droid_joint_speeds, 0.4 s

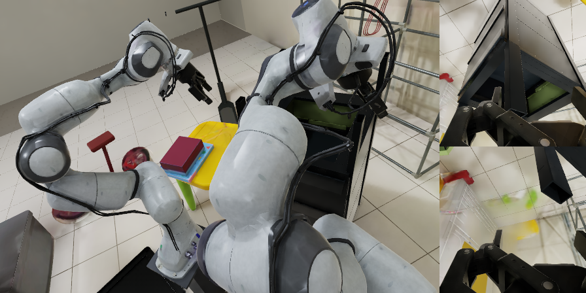R joints -27 -53 34 -133 1 103 57, 364 -261 982, 26 -44 -86, 86 51 0, 88. L joints -29 -50 29 -139 1 111 52, 387 286 947, 25 -38 -89, 86 51 2, 88. Camera -301 -276 1455, 57 50 -65, 47 -85 -23

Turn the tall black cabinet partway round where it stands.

[-0.51, 0.23, 0.54, 0.56, 0.08, -0.53, 0.84, 0.00, -0.50, 0.32, 0.29, 0.47, -0.12, -0.36, 0.64, 0.01]
